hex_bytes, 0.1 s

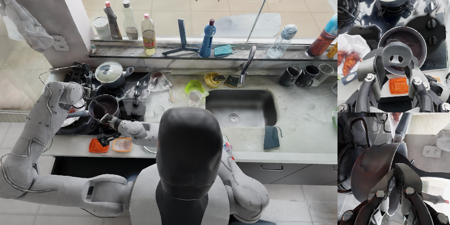R -355 953 514, -84 29 46, -22 -95 21, 0. L -381 799 585, 3 78 62, 99 6 -14, 28. Camera 1103, -1 87 50, 100 1 0

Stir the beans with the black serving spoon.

800800800800800800FFF8448A18258B07FE6FBE59
